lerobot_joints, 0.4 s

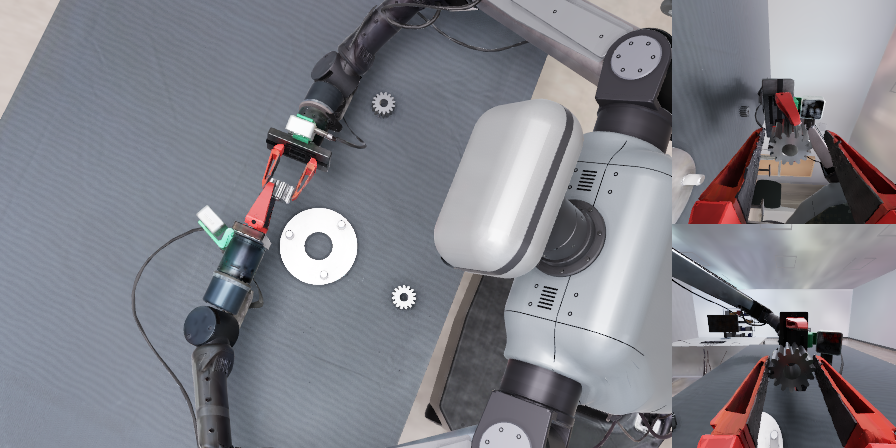R joints 5 149 -94 109 -44 -142, 417 6 171, 2 96 26, 100 -2 0, 42. L joints -12 144 -88 -89 36 30, 425 23 179, -2 -100 0, 0 0 100, 59. Camera 237 226 1376, 6 -16 -98, -93 -37 0
{"right_j1.pos": 5.0, "right_j2.pos": 148.7, "right_j3.pos": -93.8, "right_j4.pos": 109.3, "right_j5.pos": -44.0, "right_j6.pos": -142.2, "right_grip.pos": 49, "left_j1.pos": -12.2, "left_j2.pos": 144.1, "left_j3.pos": -88.1, "left_j4.pos": -89.1, "left_j5.pos": 35.6, "left_j6.pos": 29.5, "left_grip.pos": 68}

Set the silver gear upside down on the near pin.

{"right_j1.pos": 6.8, "right_j2.pos": 146.9, "right_j3.pos": -92.8, "right_j4.pos": 101.1, "right_j5.pos": -43.8, "right_j6.pos": -133.1, "right_grip.pos": 0, "left_j1.pos": -12.5, "left_j2.pos": 139.6, "left_j3.pos": -85.1, "left_j4.pos": -86.0, "left_j5.pos": 35.7, "left_j6.pos": 26.9, "left_grip.pos": 70}
